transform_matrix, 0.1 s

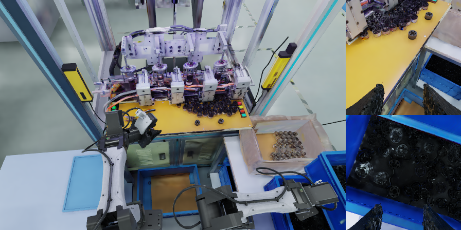R 32 -439 224, 6 -54 -84, -95 -29 12, 40. L 304 105 338, 50 -73 -47, -82 -58 1, 39. Camera -96 46 1015, 57 -1 -82, -2 -100 0
right matrix: 0.306 -0.950 0.060 0.032 -0.793 -0.289 -0.536 -0.439 0.527 0.116 -0.842 0.224; gripper: 0.040
left matrix: 0.280 -0.817 0.505 0.304 -0.375 -0.577 -0.726 0.105 0.884 0.014 -0.467 0.338; gripper: 0.039

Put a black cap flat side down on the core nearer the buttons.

right matrix: 0.016 -1.000 0.024 -0.003 -0.790 -0.027 -0.612 -0.472 0.613 -0.009 -0.790 0.198
left matrix: 0.280 -0.817 0.505 0.304 -0.374 -0.577 -0.726 0.105 0.884 0.014 -0.467 0.338
